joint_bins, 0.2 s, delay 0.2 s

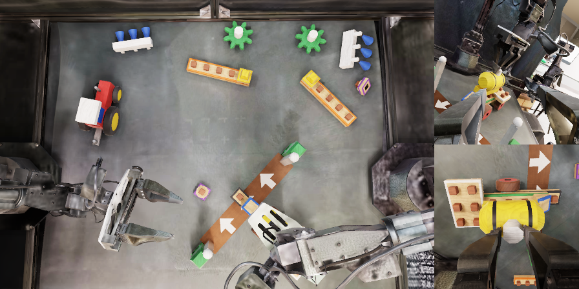R joints 15 1 11 -1 78 -30, -89 -125 168, 0 0 -100, 69 72 0, 24. L joints -8 0 67 0 -77 -30, -58 76 204, -15 -97 17, -84 21 50, 64. Camera -6 -8 861, 12 1 -99, 0 -100 -1

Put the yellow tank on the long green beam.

128 129 131 128 124 128 1 128 128 128 128 128 128 255
